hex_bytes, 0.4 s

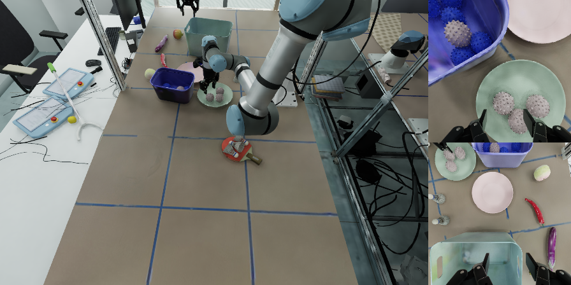R -154 672 1469, 0 100 1, -98 0 22, 70. L -16 900 1025, -1 100 0, 69 1 72, 70. Camera 988, 1 82 58, 100 -1 0

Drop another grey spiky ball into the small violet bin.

800800800800800800332808800815800800800321
